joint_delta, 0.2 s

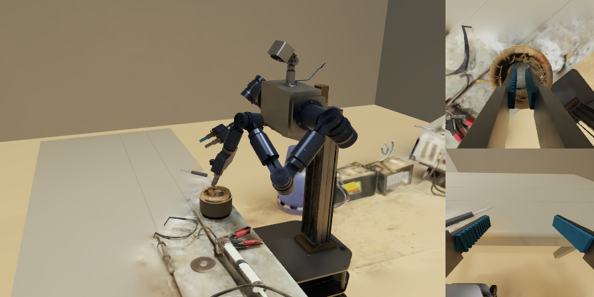R joints 45 -93 73 133 -37 -26 -155, 301 -424 97, 92 0 -39, 0 -100 2, 92. L joints -136 -81 144 -115 -39 108 -33, 455 210 148, 29 -23 -93, -63 -77 0, 12. Camera 951 1677 866, -32 -88 -34, -94 34 0

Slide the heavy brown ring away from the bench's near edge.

L517503508504517485507501
